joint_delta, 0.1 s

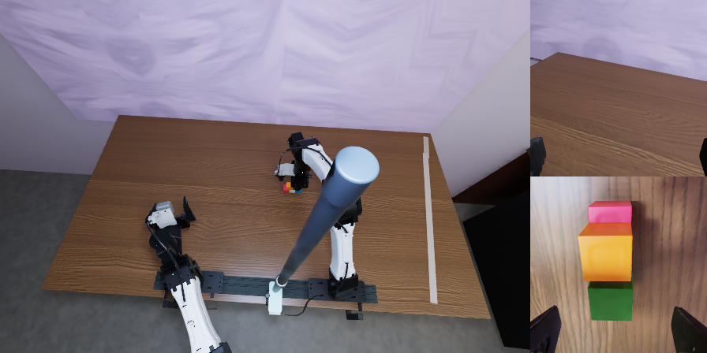R joints 18 129 104 -66 0 -71, 406 -112 69, -2 -1 -100, 100 0 -2, 64. L joints 30 4 4 -8 14 -1, 223 336 206, 95 29 -11, 29 -95 7, 96. Camera -100 18 1009, 49 1 -87, 5 -100 2

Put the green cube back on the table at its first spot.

R499469516454500499508 L500500500500500500501
